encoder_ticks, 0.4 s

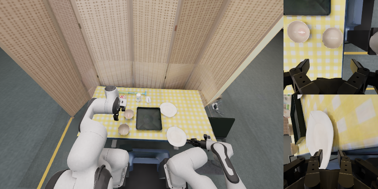R joints 22 -79 -117 -148 -47 113 -57, 209 -420 34, 31 76 -57, -23 -52 -82, 33. L joints -1 -40 1 -153 0 111 44, 325 250 311, -4 -1 -100, -100 -1 4, 85. Camera -119 53 1151, 63 0 -78, 3 -100 2
2298,1147,713,368,1514,3334,1395,33,2038,1599,2058,305,2052,3315,2549,85

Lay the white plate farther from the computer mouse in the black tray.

2299,1148,712,363,1511,3353,1399,33,2038,1599,2058,305,2052,3315,2549,85
